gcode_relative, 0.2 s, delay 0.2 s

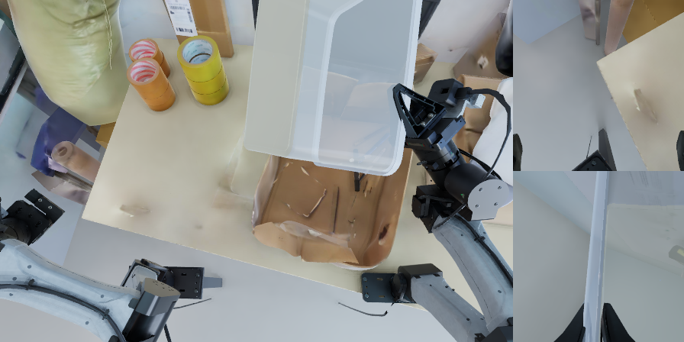R 281 -185 440, 53 62 58, 47 36 -81, 10. L 96 484 292, 31 41 -86, 80 -60 0, 98. Camera 2 -4 852, 35 8 -93, 2 -100 -7

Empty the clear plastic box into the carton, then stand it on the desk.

T1 G91 G1 X0.5 Y0.2 Z0.2 A-0.1 B0.0 C-0.1 S0.0
